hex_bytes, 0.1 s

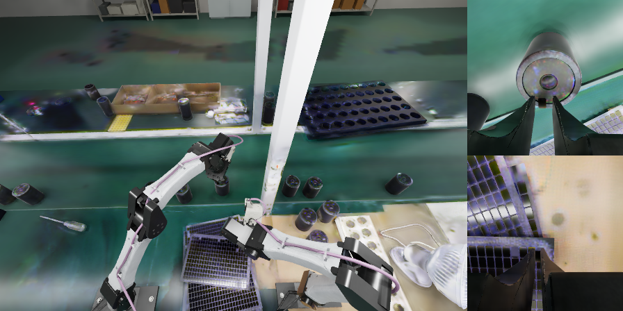R 45 807 236, 2 84 54, 99 4 -10, 5. L -71 746 465, 15 93 35, 91 0 -41, 17. Camera 852, -1 78 62, 100 1 0

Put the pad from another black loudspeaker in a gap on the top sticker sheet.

8077FB802800800800FA5800800800800800800CF5
